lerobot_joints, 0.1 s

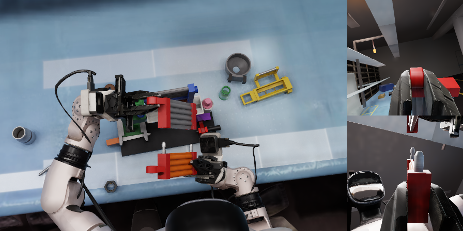R joints -8 -3 7 2 91 68 60, 183 -5 244, 14 51 85, 18 83 -53, 19. L joints -61 52 -45 17 -98 -18 -77, 287 54 358, -17 -83 53, -98 8 -19, 14. Camera 86 37 952, 28 -3 -96, -10 -100 0
{"right_j1.pos": -8.2, "right_j2.pos": -2.5, "right_j3.pos": 6.6, "right_j4.pos": 1.8, "right_j5.pos": 91.2, "right_j6.pos": 68.5, "right_j7.pos": 60.4, "right_grip.pos": 23, "left_j1.pos": -60.7, "left_j2.pos": 51.9, "left_j3.pos": -45.2, "left_j4.pos": 17.4, "left_j5.pos": -97.7, "left_j6.pos": -18.5, "left_j7.pos": -76.6, "left_grip.pos": 16}

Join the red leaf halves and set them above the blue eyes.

{"right_j1.pos": -8.2, "right_j2.pos": -2.5, "right_j3.pos": 6.6, "right_j4.pos": 1.8, "right_j5.pos": 91.2, "right_j6.pos": 68.5, "right_j7.pos": 60.4, "right_grip.pos": 0, "left_j1.pos": -59.0, "left_j2.pos": 53.1, "left_j3.pos": -45.0, "left_j4.pos": 14.6, "left_j5.pos": -97.7, "left_j6.pos": -19.5, "left_j7.pos": -75.8, "left_grip.pos": 0}
